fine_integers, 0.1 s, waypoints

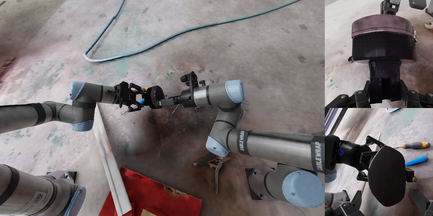R 350 -5 214, 15 81 -57, 45 -56 -69, 88. L 397 70 152, 13 -83 -55, -97 1 -25, 52. Camera 78 -1 785, 39 -1 -92, -2 -100 0
35031,-486,21388,-21612,-4382,-4279,8760,39666,7049,15241,15664,-18066,10996,5214

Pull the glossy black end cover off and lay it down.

35165,116,20979,-21642,-4454,-4322,4721,39665,7119,15255,15627,-18042,11053,1171
